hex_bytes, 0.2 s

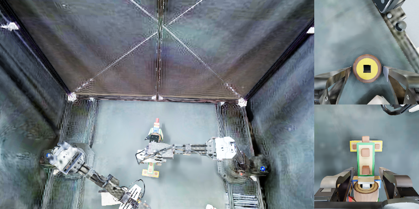R -10 1124 205, -1 100 -9, -99 0 14, 52. L -92 1231 6, 29 94 -18, -55 1 -83, 60. Camera 1246, 2 90 44, 100 -2 0

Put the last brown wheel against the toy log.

800800800800800800CC57F37FC8088027E9804A9C
